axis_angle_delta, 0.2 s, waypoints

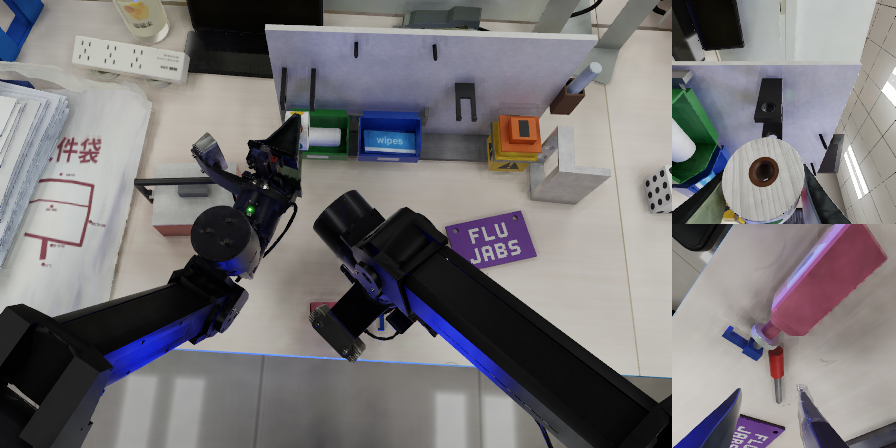R 305 -53 58, 7 -8 -99, 69 73 0, 42. L 478 75 162, 95 -32 0, 0 0 100, 48. Camera 162 13 759, 31 1 -95, 5 -100 1

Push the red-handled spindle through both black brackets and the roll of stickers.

right position: 0.6 -0.4 -4.2; rotation: -0.11 -0.97 -0.23 0.4; gripper: 4.3
left position: 0.0 0.1 0.1; gripper: 3.6
